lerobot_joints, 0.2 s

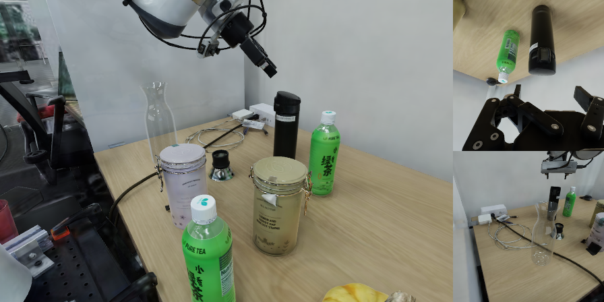R joints 63 24 -57 -118 -34 147 87, 662 8 276, 39 -54 -75, 78 62 -4, 88. Camera 126 -414 394, 58 68 -44, 74 -67 -5
{"j1.pos": 62.7, "j2.pos": 24.3, "j3.pos": -57.4, "j4.pos": -117.7, "j5.pos": -33.9, "j6.pos": 146.6, "j7.pos": 87.4, "grip.pos": 100}

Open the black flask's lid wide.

{"j1.pos": 65.6, "j2.pos": 28.6, "j3.pos": -60.9, "j4.pos": -119.8, "j5.pos": -37.8, "j6.pos": 151.9, "j7.pos": 95.5, "grip.pos": 100}
